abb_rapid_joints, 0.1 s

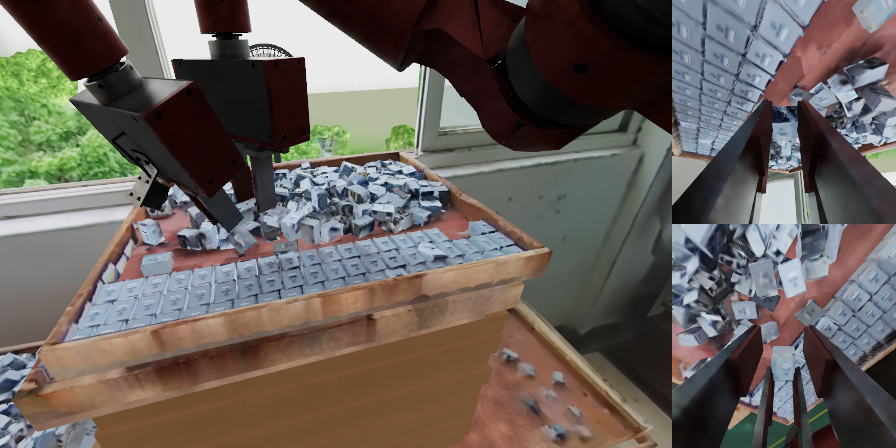R joints 44 128 -14 -4 -44 -121 -77, 449 10 61, 0 -1 -100, -79 -61 0, 34. L joints -60 81 23 -79 34 -71 -9, 421 47 55, 24 -33 -91, 79 61 -1, 19. Torso joints 332. Base. Head -14 30. Camera 85 -11 217, 85 -18 -49, -22 -97 -2
T_ROB_R: MoveAbsJ [44.3,127.6,-14.0,-4.3,-43.9,-120.8,-77.4], vmax, fine, tool0;
T_ROB_R: g_MoveTo 34.2;
T_ROB_L: MoveAbsJ [-60.2,81.5,22.5,-79.4,33.8,-71.2,-8.9], vmax, fine, tool0;
T_ROB_L: g_MoveTo 19.0;
Set_torso [331.6];
Set_base [0.0,0.0,0.0];
Set_head [-14.0,29.9];

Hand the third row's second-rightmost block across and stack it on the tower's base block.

T_ROB_R: MoveAbsJ [44.0,127.5,-14.2,-4.0,-44.0,-121.0,-77.7], vmax, fine, tool0;
T_ROB_R: g_MoveTo 33.7;
T_ROB_L: MoveAbsJ [-60.4,80.9,22.4,-80.3,33.8,-71.2,-8.9], vmax, fine, tool0;
T_ROB_L: g_MoveTo 0.0;
Set_torso [337.6];
